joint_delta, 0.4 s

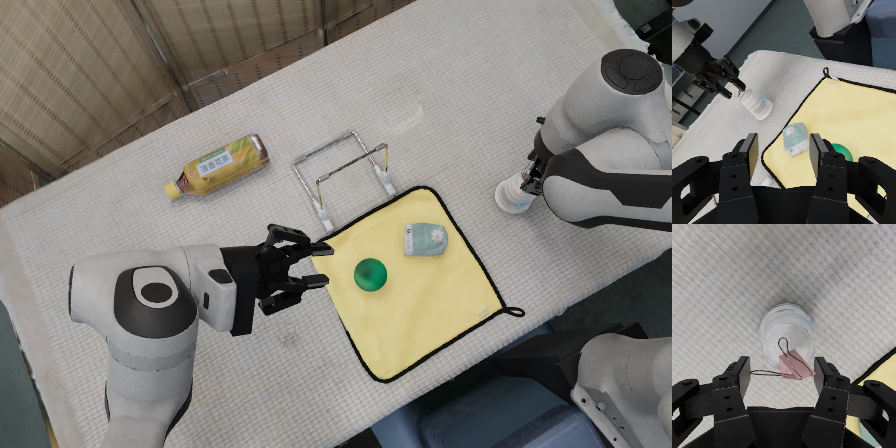R joints 11 -9 -14 -160 -4 151 89, 378 -264 126, 0 0 -100, -72 69 1, 50. L joints -76 -28 89 -144 -31 113 128, 373 151 232, -22 -86 -47, -64 49 -59, 41. Camera 233 195 1018, 23 -12 -97, -44 -90 0

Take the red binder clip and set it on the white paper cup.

R500497494494492505505460 L500500500500500500501501
